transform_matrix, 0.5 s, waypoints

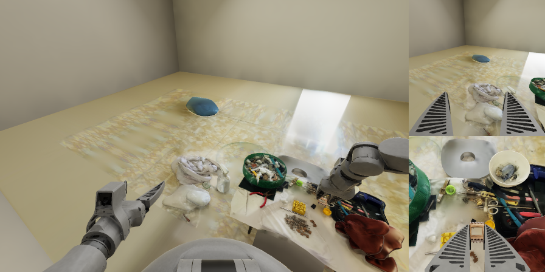R 493 -487 88, 26 -15 -95, -51 -86 0, 29. L 408 242 290, 93 -2 -36, -2 -100 0, 119. Base. Camera 38 26 737, 83 2 -56, 1 -100 -2
right matrix: 0.821 -0.508 0.262 0.493 -0.484 -0.861 -0.153 -0.487 0.303 -0.001 -0.953 0.088; gripper: 0.029
left matrix: 0.358 -0.016 0.934 0.408 -0.002 -1.000 -0.016 0.242 0.934 0.004 -0.358 0.290; gripper: 0.119
base: 0.000 0.000 0.000

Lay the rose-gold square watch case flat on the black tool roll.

right matrix: 0.791 -0.549 0.270 0.492 -0.518 -0.836 -0.181 -0.634 0.325 0.003 -0.946 0.076; gripper: 0.026
left matrix: 0.358 -0.016 0.933 0.408 -0.002 -1.000 -0.016 0.242 0.934 0.004 -0.358 0.290
